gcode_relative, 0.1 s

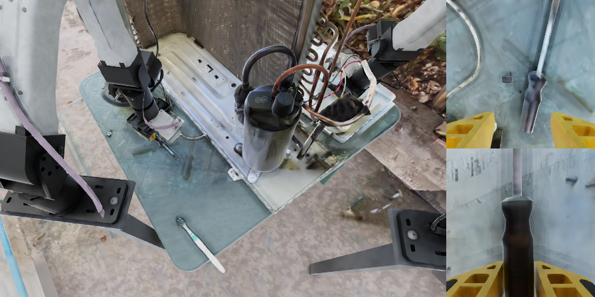R 473 -245 41, 21 26 -94, 78 -63 0, 21. L 275 289 70, 1 0 -100, -88 48 -1, 42. Camera -89 7 722, 44 12 -89, 13 -99 -7

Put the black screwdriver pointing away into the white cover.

T1 G91 G1 X0.0 Y0.0 Z0.0 A0.1 B-0.1 C-0.1 S0.0
T2 G91 G1 X0.1 Y-0.1 Z0.7 A0.0 B0.1 C0.0 S41.9
